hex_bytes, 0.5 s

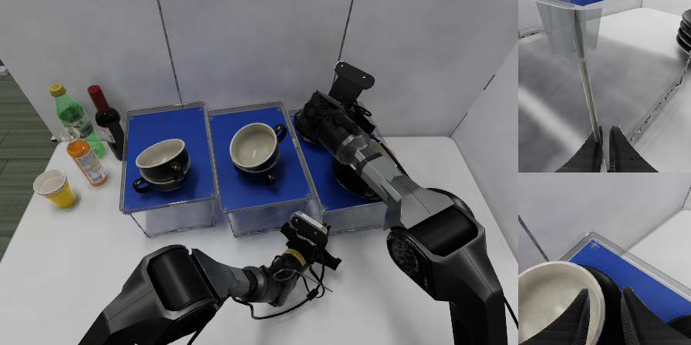R 202 499 557, 47 56 68, 78 9 -62, 22. L 151 693 368, 60 34 72, 77 0 -64, 5. Camera 732, 0 79 61, 100 0 0

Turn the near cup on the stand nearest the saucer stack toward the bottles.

8D790D79DACA6294CBC72800800800800800800FFF
